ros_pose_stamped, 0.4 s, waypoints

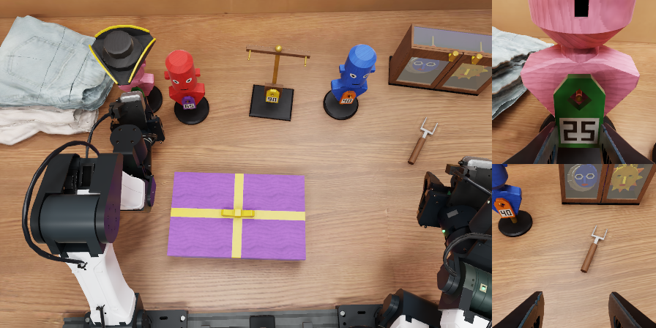R 237 -315 204, 82 -13 -56, -16 -99 0, 41. L 470 259 71, 96 10 -26, 10 -99 1, 27. Camera 34 33 899, 33 -1 -94, -2 -100 0
right_pose: {position: {x: 0.2370, y: -0.3155, z: 0.2045}, orientation: {x: 0.881, y: -0.072, z: 0.466, w: 0.038}}
right_gripper: {position: 0.0412}
left_pose: {position: {x: 0.4705, y: 0.2588, z: 0.0714}, orientation: {x: -0.793, y: -0.045, z: -0.607, w: 0.026}}
left_gripper: {position: 0.0271}

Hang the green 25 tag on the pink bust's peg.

right_gripper: {position: 0.0421}
left_pose: {position: {x: 0.4773, y: 0.2604, z: 0.0699}, orientation: {x: -0.790, y: -0.052, z: -0.610, w: 0.030}}
left_gripper: {position: 0.0206}
